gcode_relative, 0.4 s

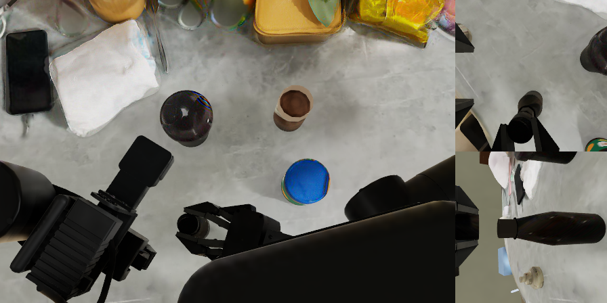R 189 87 200, 43 75 -50, -86 51 1, 29. L 189 182 217, 1 0 -100, -70 -71 0, 52. Camera 161 42 899, 17 -4 -98, -24 -97 0

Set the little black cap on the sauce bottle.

T1 G91 G1 X-1.4 Y1.0 Z-2.7 A0.0 B-0.6 C0.3 S0.0
T2 G91 G1 X0.0 Y0.0 Z0.0 A0.0 B0.0 C0.0 S51.6
